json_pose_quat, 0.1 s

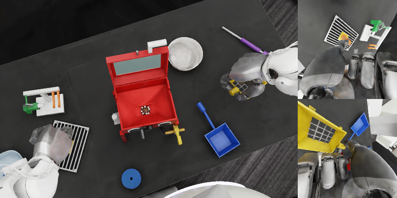R 404 -292 124, -18 9 -98, -97 -20 16, 15, tips -47 -84 195, -44 -103 195, -24 -75 100, -4 -78 94, 14 -85 84. L 465 251 115, 45 29 -84, 72 -68 15, 32, tips -47 77 198, -46 117 198, -22 76 100, -2 78 94, 15 87 84. Camera 225 53 964, 29 -11 -95, -37 -93 0
{"right": {"position": [0.404, -0.292, 0.124], "rotation": [0.022, 0.768, -0.632, -0.099], "gripper": 0.015, "thumb": [-0.047, -0.084, 0.195], "index": [-0.044, -0.103, 0.195], "middle": [-0.024, -0.075, 0.100], "ring": [-0.004, -0.078, 0.094], "little": [0.014, -0.085, 0.084]}, "left": {"position": [0.465, 0.251, 0.115], "rotation": [0.041, -0.873, -0.401, -0.277], "gripper": 0.032, "thumb": [-0.047, 0.077, 0.198], "index": [-0.046, 0.117, 0.198], "middle": [-0.022, 0.076, 0.100], "ring": [-0.002, 0.078, 0.094], "little": [0.015, 0.087, 0.084]}}

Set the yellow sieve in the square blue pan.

{"right": {"position": [0.401, -0.291, 0.129], "rotation": [0.022, 0.775, -0.624, -0.098], "gripper": 0.000, "thumb": [-0.047, -0.083, 0.195]}, "left": {"gripper": 0.035}}
